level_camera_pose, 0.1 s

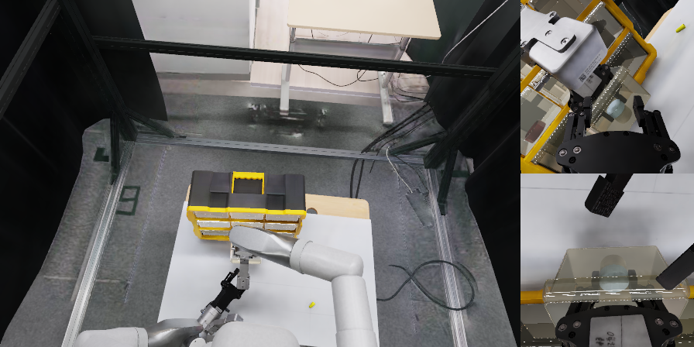R -24 1275 355, 0 100 8, -100 0 3, 33. L -41 1239 266, 61 -8 79, 59 71 -38, 49. Camera 1346, 2 87 49, 100 -2 0
R494819339500600508400500503033 L490810317561492579559571462049

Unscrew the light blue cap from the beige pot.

R494808339500600509400499503000 L490810317561492579559571462050
